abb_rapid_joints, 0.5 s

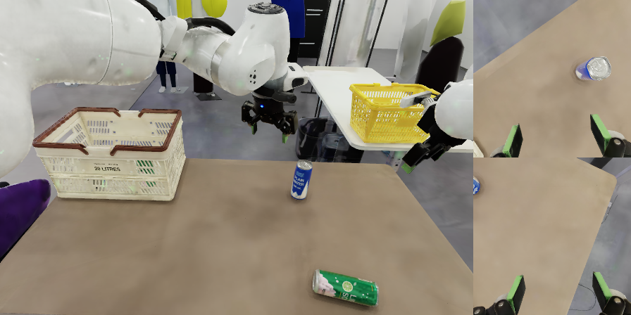R joints 2 -28 -8 -147 -5 137 -25, 465 -456 217, 30 -4 -95, 40 -90 17, 88. L joints -43 18 0 -90 7 126 -18, 551 -73 237, 28 -14 -95, -45 -89 0, 87. Camera -89 15 612, 82 0 -58, 2 -100 2
T_ROB_R: MoveAbsJ [1.9,-28.3,-7.5,-146.9,-5.4,137.3,-24.6], vmax, fine, tool0;
T_ROB_R: g_MoveTo 87.6;
T_ROB_L: MoveAbsJ [-42.7,18.3,0.4,-90.0,7.4,125.7,-18.1], vmax, fine, tool0;
T_ROB_L: g_MoveTo 87.4;

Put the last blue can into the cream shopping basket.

T_ROB_L: MoveAbsJ [-48.0,32.4,-0.7,-77.8,9.6,128.8,-20.4], vmax, fine, tool0;
T_ROB_L: g_MoveTo 87.6;
